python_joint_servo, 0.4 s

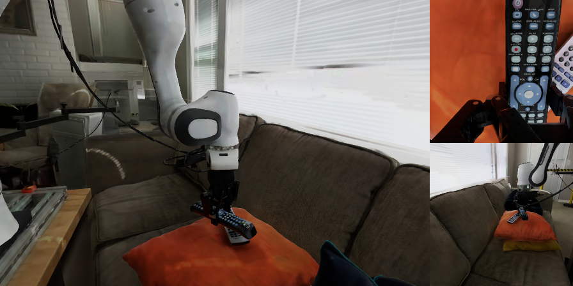R joints 10 35 -2 -129 -5 164 69, 513 75 245, 0 -4 -100, 81 58 -2, 49. Camera 358 -466 622, 23 93 -27, 97 -24 2
arm.servo_j([0.180, 0.606, -0.031, -2.259, -0.090, 2.867, 1.210])
arm.gripper.move(0.049)

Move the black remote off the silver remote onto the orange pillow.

arm.servo_j([0.271, 0.540, -0.104, -2.359, 0.038, 2.895, 1.501])
arm.gripper.move(0.010)
